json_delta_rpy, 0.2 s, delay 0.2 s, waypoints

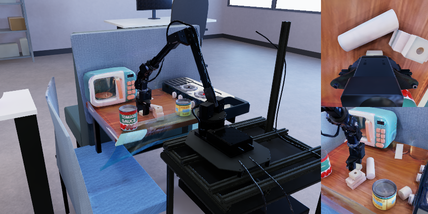R 320 98 18, 1 0 -100, -99 -15 -1, 29. Camera -681 590 503, 80 -46 -39, -50 -87 0

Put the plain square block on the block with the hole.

{"arm": {"position": {"x": -3.4, "y": -2.4, "z": 49.9}, "rotation": {"roll": -0.2, "pitch": -0.1, "yaw": 0.1}, "grip": 0.00}}
